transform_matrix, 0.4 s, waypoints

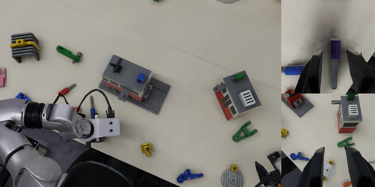R 232 -280 259, 53 49 -69, 68 -73 0, 27. L 168 108 25, 18 -29 -94, -89 -46 -2, 32. Camera 105 -42 946, 23 10 -97, 40 -92 0
right matrix: 0.500 0.684 0.531 0.232 0.473 -0.729 0.494 -0.280 0.725 0.004 -0.688 0.259; gripper: 0.027
left matrix: 0.426 -0.887 0.176 0.168 -0.839 -0.461 -0.290 0.108 0.338 -0.024 -0.941 0.025; gripper: 0.032

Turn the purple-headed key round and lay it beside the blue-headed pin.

right matrix: 0.501 0.684 0.530 0.232 0.473 -0.729 0.495 -0.281 0.725 0.003 -0.689 0.259
left matrix: 0.428 -0.887 0.172 0.169 -0.839 -0.461 -0.290 0.106 0.336 -0.020 -0.942 0.014
